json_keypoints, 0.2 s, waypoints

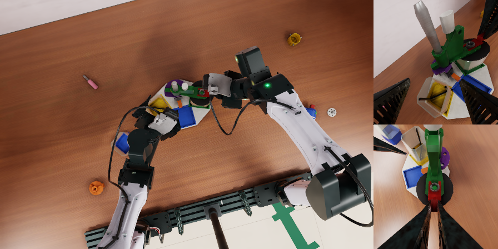R 369 -98 106, 20 54 -82, 94 -34 0, 12. L 368 69 115, 75 -48 -46, -65 -69 -34, 93. Camera 263 22 888, 4 -1 -100, -26 -97 0
{"right": {"points": [345.1, -163.4, 203.7, 353.7, -92.7, 105.8, 384.1, -103.8, 105.8]}, "left": {"points": [278.2, 126.5, 169.9, 331.5, 30.0, 95.9, 404.7, 107.9, 134.0]}}

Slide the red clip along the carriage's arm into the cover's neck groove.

{"right": {"points": [343.5, -164.8, 202.7, 343.4, -90.9, 104.9, 391.1, -108.4, 104.8]}, "left": {"points": [275.8, 125.7, 170.2, 328.0, 28.0, 96.8, 402.2, 105.8, 134.6]}}
